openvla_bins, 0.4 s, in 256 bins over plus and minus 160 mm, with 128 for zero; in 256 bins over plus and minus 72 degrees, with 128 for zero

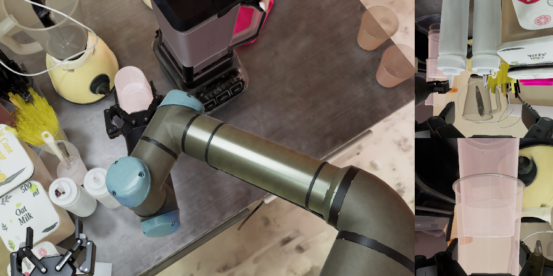R -157 -104 1069, -24 -85 47, -97 23 -7, 75. L -289 164 943, -14 -86 49, -99 14 -3, 87. Camera 1218, 0 -28 -96

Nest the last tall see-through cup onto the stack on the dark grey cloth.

128 133 147 128 128 128 222 128 128 128 128 128 128 255
